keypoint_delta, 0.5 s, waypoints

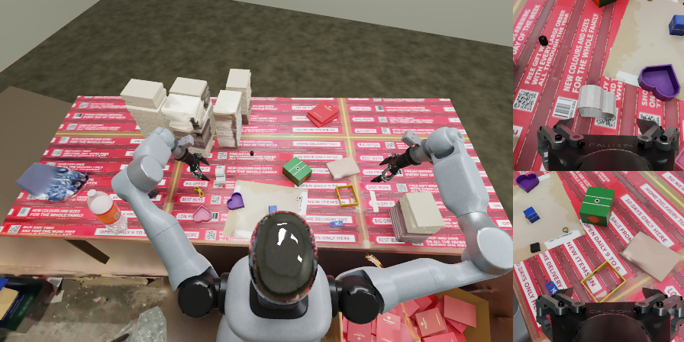R 466 964 642, -40 89 21, 55 6 83, 101. L -242 1095 742, 49 87 5, 14 -2 -99, 91. Camera 1192, -1 83 56, 100 2 0

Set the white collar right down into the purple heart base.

R500500500500500500500500500 L497510517494502502509497494
